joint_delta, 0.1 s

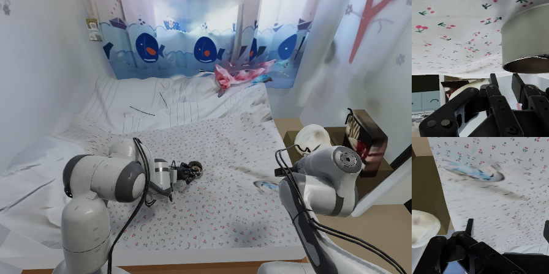R joints -4 -62 -7 -161 -2 128 -8, 354 -356 383, 47 1 -88, 1 100 2, 87. L joints -14 25 0 -128 -111 130 156, 562 24 94, 36 -82 -45, 93 37 8, 24. Camera -115 -17 1072, 70 -1 -71, 0 -100 1

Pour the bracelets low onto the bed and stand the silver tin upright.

L497520500512491501510499
